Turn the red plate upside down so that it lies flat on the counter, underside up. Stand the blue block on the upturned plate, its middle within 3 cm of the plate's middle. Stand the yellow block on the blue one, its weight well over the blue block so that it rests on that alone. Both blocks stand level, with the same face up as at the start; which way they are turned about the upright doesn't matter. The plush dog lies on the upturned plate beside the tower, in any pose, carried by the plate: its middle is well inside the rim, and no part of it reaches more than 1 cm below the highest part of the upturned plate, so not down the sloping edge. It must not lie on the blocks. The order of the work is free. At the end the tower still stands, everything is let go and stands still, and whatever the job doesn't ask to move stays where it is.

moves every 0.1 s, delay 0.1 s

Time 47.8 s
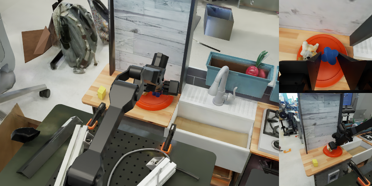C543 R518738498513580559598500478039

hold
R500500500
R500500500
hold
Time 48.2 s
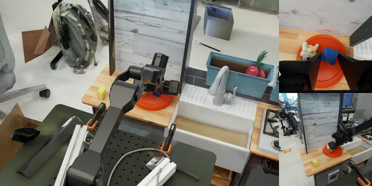C543 R518738498513579559598500478039

hold
hold
hold
R500500500500500500514
R500500500500500500511
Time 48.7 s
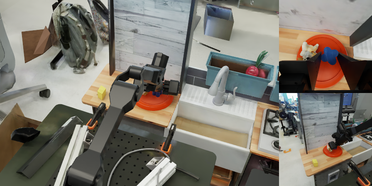C543 R518738498513580559598500478041

R500501499500500500507
hold
hold
R501498501
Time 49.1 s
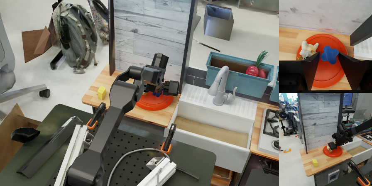C543 R518738498513580559598500478048

hold
hold
R499496500
R500491500
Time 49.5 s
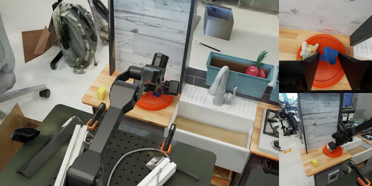C543 R518738498513580559598500478048

R500484500
R500480499
R500478499
R500478499
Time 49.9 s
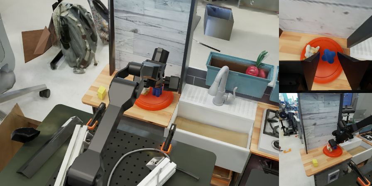C543 R518731498513580559598500478048

R499487500
R500496499
hold
R500502499
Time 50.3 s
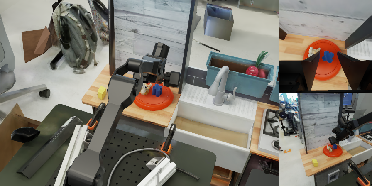C543 R518727498513580559598500478048

hold
hold
hold
hold
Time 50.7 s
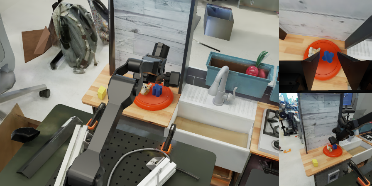C543 R518726498513579559598500478048

R487501503
R452504509499502501500
R408507513498503501500
R379507509498504501500
R376504499500504501500
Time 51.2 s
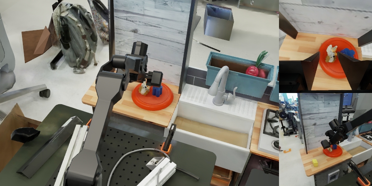C543 R494728501514581557597500476048

R396503490501503501500
R434501490502503500500
R474500495
R496499499
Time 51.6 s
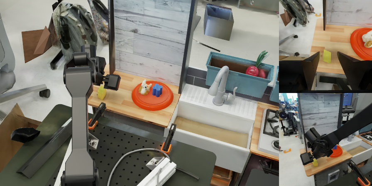C543 R458729498516580558596500472048

R502499500
hold
hold
hold
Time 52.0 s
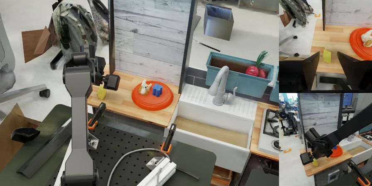C543 R458729498517580558596500471048

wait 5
R499513501
R498538502
R497544502499499500500
R498526500
R499505501
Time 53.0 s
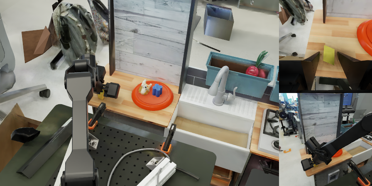C543 R458741498517581557596500472049

R499498502
R499500501
hold
hold
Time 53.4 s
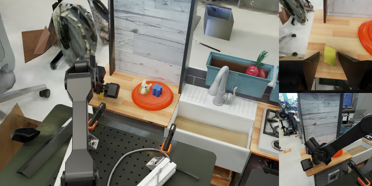C543 R458741498517580557596500472049

hold
R501500500500500500495
R501500500500500500495
R500500500500500500492
R500500500500500500492
R500500500500500500492
